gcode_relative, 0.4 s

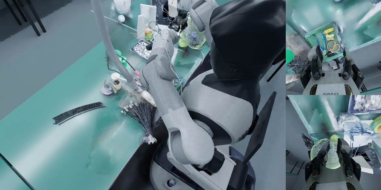R 415 -494 198, 0 0 -100, 100 -9 0, 20. L 382 -225 126, 15 -19 -97, -37 -92 12, 69. Camera 18 494 950, 33 -46 -83, -82 -57 -1

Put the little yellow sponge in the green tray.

M2
